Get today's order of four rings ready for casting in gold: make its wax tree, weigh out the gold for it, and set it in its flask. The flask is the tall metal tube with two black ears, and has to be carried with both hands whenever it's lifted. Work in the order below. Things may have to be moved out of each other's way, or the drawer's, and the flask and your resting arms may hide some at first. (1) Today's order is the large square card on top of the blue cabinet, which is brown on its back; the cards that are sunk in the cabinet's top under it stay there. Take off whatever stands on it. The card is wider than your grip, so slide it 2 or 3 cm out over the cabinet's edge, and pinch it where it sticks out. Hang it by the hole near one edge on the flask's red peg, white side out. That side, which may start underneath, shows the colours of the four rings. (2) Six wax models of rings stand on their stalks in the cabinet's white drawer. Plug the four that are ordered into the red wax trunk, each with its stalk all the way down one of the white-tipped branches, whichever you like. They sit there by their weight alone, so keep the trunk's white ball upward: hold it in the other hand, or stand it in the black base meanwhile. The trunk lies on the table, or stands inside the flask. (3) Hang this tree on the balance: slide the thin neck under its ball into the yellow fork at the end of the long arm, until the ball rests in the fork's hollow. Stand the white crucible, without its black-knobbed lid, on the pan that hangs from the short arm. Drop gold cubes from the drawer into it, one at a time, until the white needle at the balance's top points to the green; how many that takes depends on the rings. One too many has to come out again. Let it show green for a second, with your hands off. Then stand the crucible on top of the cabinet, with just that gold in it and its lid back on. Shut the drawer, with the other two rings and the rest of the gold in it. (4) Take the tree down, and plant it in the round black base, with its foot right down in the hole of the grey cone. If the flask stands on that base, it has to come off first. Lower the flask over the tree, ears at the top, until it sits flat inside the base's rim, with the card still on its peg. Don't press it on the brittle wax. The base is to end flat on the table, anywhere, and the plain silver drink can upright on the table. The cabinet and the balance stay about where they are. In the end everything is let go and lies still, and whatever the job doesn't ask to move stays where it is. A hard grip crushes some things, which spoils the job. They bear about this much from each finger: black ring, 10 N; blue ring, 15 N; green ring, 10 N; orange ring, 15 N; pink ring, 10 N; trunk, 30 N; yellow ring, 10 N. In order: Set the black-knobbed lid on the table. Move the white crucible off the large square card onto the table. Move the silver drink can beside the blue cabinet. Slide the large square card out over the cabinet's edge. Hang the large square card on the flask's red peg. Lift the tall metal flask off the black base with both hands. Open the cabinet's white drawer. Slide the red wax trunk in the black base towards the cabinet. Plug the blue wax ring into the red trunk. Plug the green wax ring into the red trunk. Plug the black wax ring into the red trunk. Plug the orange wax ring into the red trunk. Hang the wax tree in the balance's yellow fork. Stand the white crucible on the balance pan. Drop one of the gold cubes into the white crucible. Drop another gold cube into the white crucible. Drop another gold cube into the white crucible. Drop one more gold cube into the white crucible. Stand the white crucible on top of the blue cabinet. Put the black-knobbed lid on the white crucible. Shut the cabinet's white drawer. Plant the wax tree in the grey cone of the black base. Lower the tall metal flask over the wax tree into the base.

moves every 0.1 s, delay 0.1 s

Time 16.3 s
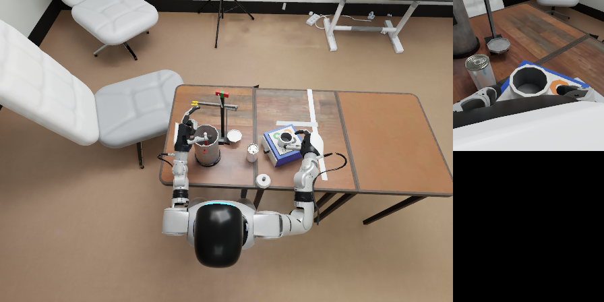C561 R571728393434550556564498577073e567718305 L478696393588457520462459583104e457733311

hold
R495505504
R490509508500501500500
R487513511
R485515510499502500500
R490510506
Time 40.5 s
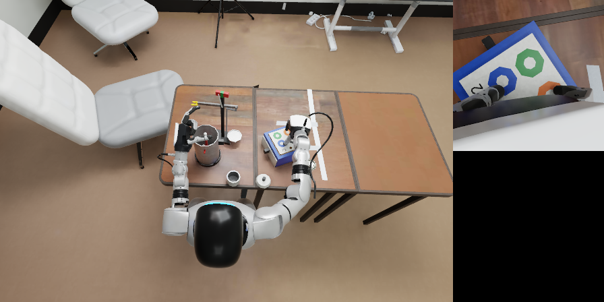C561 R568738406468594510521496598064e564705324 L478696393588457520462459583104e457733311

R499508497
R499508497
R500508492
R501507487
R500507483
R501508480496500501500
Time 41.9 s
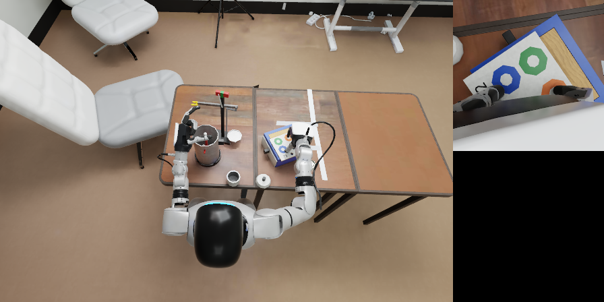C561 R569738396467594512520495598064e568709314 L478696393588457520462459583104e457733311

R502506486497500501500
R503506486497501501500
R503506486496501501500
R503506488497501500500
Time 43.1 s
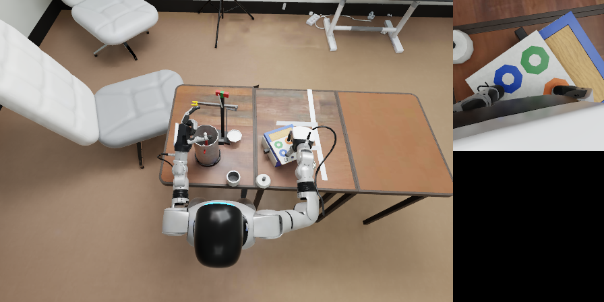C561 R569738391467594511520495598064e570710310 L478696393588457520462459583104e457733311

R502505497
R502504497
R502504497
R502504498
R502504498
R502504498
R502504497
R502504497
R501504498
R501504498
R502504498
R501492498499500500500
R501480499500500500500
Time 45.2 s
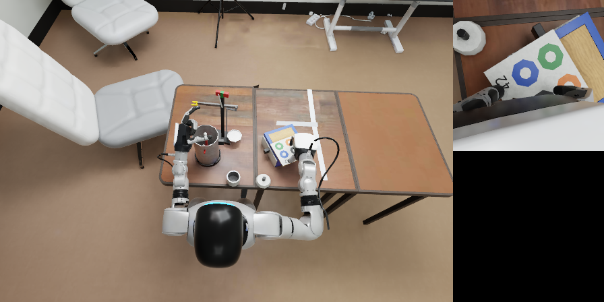C561 R571735382472594521516483597061e572712297 L478696393588457520462459583104e457733311

R501467496530498490500
R502465496530498489500
R502467493530499488486
R501469491529498487486
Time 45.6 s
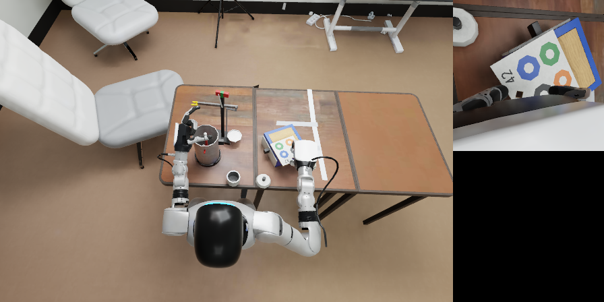C561 R571732378481588544512458590048e569716284 L478696393588457520462459583104e457733311

R500473489529498487500
R499476488528498487500
R498484487526499489500
R498489488524500490500
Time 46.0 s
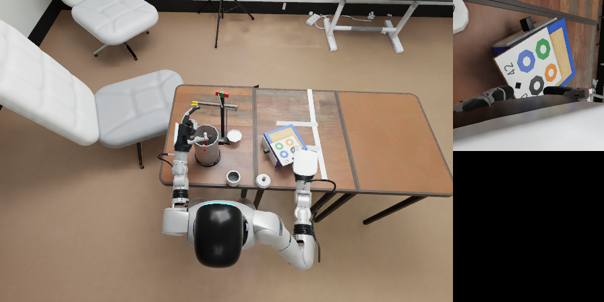C561 R572729372492574566504434575037e562719275 L478696393588457520462459583104e457733311

R495499490523500493500
R493510490522500494500
R492520492522502496500
R489520494521502497500
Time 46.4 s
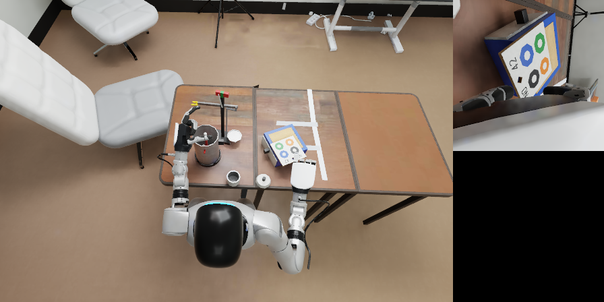C561 R573732368499557582501418557037e555724273 L478696393588457520462459583104e457733311

R489516496517502498500
R489512498513502498500
R489507500512502499500
R489507500510502500500
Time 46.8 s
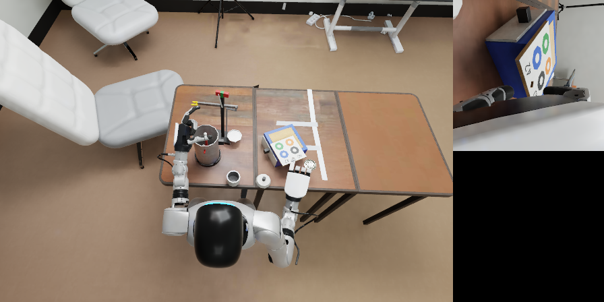C561 R571739367505542590502409542037e549730279 L478696393588457520462459583104e457733311

R490503500510501500500
R490500500508500499500
R491500501507500499500
R490499501507500500500
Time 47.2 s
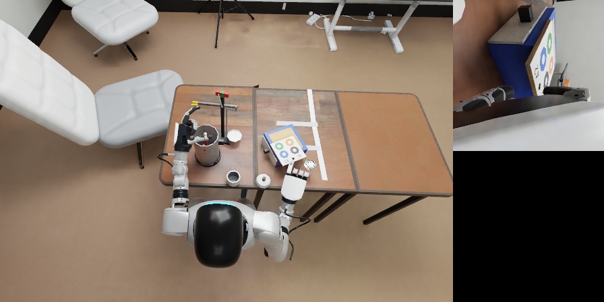C561 R570743367509536593504407536037e546733283 L478696393588457520462459583104e457733311

R489500502508500500500
R489500501508500500500
R490498501506499499500
R492495501504499499500
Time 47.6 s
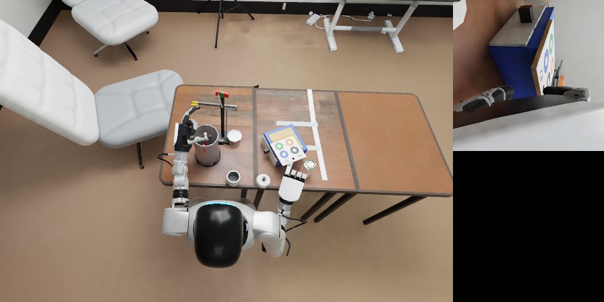C561 R569745368511532594505405532037e544734287 L478696393588457520462459583104e457733311

R492492501504498499500
R491492502504498500500
R491492502505497500500
R491491502505497500500
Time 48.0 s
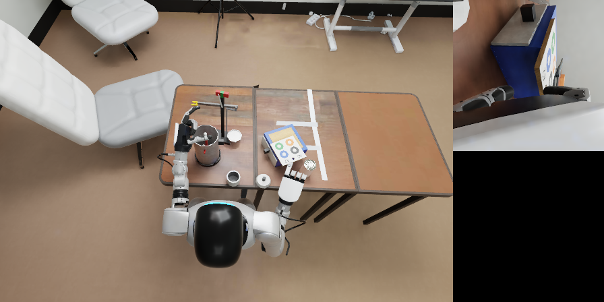C561 R569746367512532594505405531037e544734287 L478696393588457520462459583104e457733311

R493493501503498499500
R496496500
R498497500
hold
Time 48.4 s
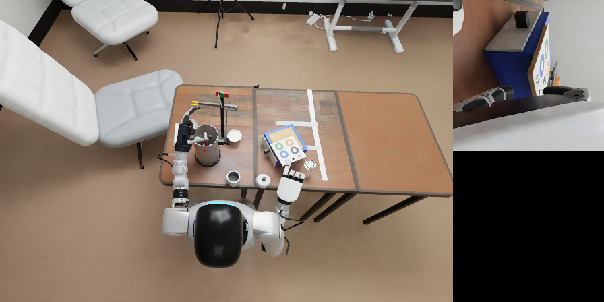C561 R567744368510529595504404529037e544734288 L478696393588457520462459583104e457733311

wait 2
R499500505
R499499510
R499499513
R498501514499501500500
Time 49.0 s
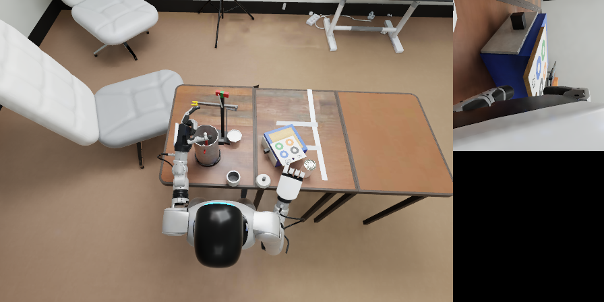C561 R567743370510528596503404527037e544734289 L478696393588457520462459583104e457733311

R498501514
R498501514498501499500
R499502510
R499502507
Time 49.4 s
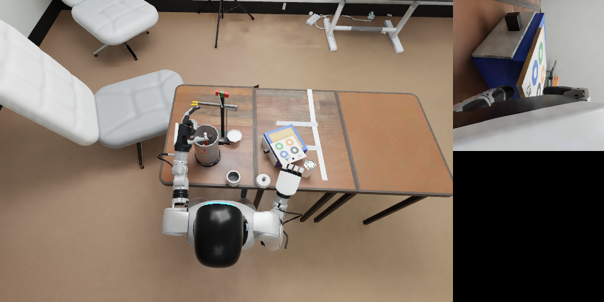C561 R567742374511528595504404528037e544734293 L478696393588457520462459583104e457733311

R500503506499500500484
R500503506500500500484
R500502505500500500494
R500501502
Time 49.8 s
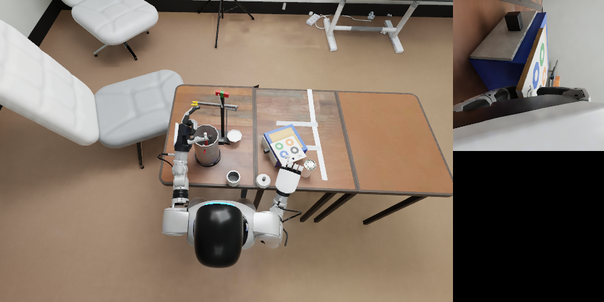C561 R567743376511529595504404529021e544734295 L478696393588457520462459583104e457733311

R501500501500500500481
R501499501500500500481
hold
hold
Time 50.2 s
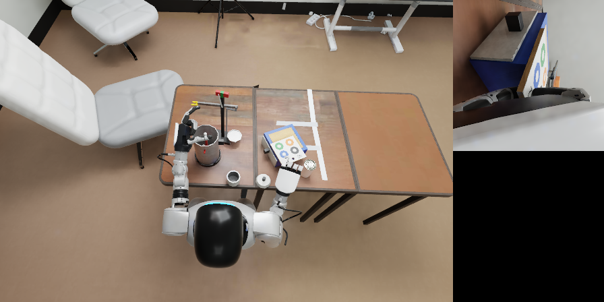C561 R567743377511529595503404529008e544734295 L478696393588457520462459583104e457733311

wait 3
R500490500
R500481500
R499472500
R496468501502499498497
R492469499502499498497
